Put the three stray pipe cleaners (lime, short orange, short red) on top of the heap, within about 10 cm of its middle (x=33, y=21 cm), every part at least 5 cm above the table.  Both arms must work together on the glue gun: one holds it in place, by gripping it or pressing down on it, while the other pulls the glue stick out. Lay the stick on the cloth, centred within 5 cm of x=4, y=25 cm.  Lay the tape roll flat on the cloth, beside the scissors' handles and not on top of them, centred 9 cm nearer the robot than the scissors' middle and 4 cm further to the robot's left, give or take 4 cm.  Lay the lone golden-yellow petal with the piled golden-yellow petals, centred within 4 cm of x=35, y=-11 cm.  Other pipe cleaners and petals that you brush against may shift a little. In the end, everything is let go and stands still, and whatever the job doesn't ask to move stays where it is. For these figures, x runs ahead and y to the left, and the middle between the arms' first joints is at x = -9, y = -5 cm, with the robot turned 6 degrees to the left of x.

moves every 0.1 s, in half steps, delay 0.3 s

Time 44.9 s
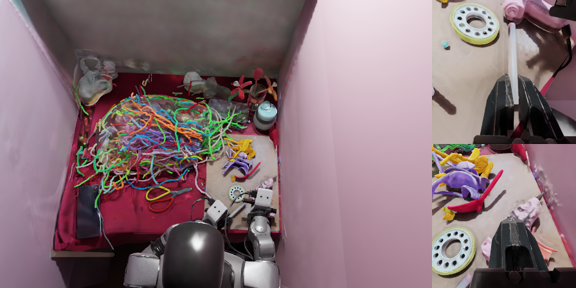C570 R543770305512552584599502485000e542742221 L519775280570562535564469429009e451748241

R502532478486500499500
R504532478486500499500
R504532478484500498500 L494484499500504502492
R502532478484500498500 L488466501500510502492
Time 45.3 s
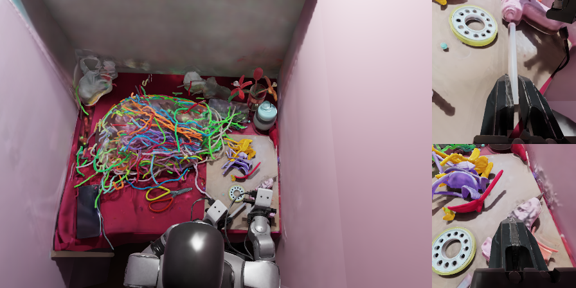C570 R543770305512552584599502485000e542742221 L519775280571561535563468429009e451748241

R502532478484500496500 L464454496510516501492
R502532480486500499500 L445456488516520500492
R502532480486500499500 L415476469530520499492
R502532480486500499500 L400488456539518494492
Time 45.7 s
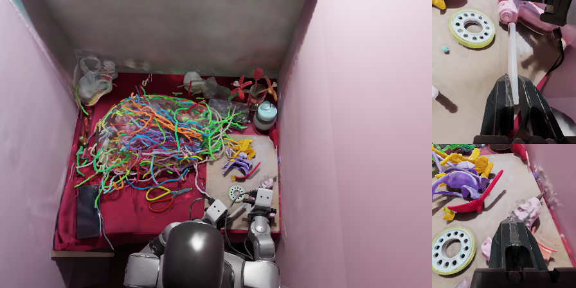C570 R543770305512552584599502485000e542742221 L518772280572562532560468427009e448747241

R502516480490500497500 L379486464547512497492
R502500482494500495500 L380470474547510495492
R502472484505500494500 L371458501540498500492
R499448492513500495500 L361456518533490507492
